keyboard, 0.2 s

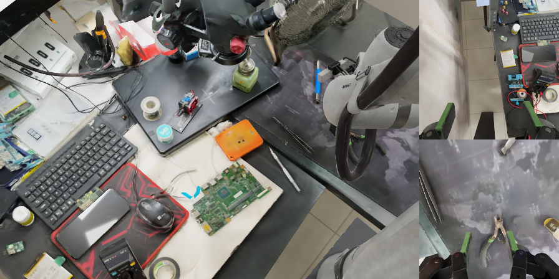R 337 904 485, -1 100 0, 82 0 58, 52. L -318 571 -25, -36 88 31, 70 3 72, 91. Camera 958, 0 89 45, 100 0 0

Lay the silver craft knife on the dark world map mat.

R> a25 f1 s12 e1 x8
